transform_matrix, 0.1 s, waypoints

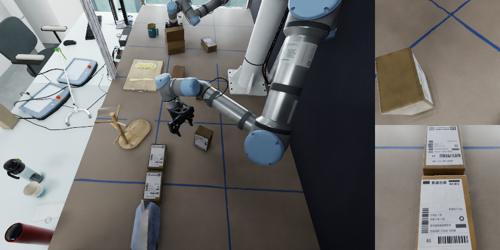R 567 -534 80, 0 -49 -87, -100 1 0, 88. L 425 556 147, -34 25 -91, 68 73 -6, 87. Camera 408 1111 1003, 1 -57 -82, -100 -3 1
right matrix: -0.007 -1.000 0.001 0.567 -0.869 0.006 -0.495 -0.534 0.495 -0.004 -0.869 0.080; gripper: 0.088
left matrix: -0.649 0.679 -0.341 0.425 0.636 0.732 0.247 0.556 0.418 -0.057 -0.907 0.147; gripper: 0.087

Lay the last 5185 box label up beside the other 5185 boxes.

right matrix: -0.012 -1.000 0.002 0.566 -0.872 0.009 -0.489 -0.534 0.489 -0.008 -0.872 0.081
left matrix: -0.766 0.462 -0.448 0.367 0.400 0.887 0.231 0.533 0.504 -0.002 -0.864 0.178; gripper: 0.088
